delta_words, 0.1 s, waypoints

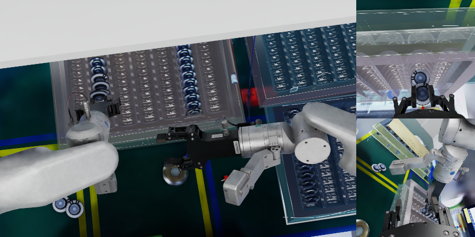R -17 828 124, -97 24 -7, -23 -72 65, 53. L -169 921 241, -9 84 54, -99 0 -17, 22. Camera 1021, 0 98 22, 100 0 0

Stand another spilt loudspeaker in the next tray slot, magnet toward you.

R left 1 away 1 tipaway 0 L right 2 down 10 near 5 tipaway 0 close 10
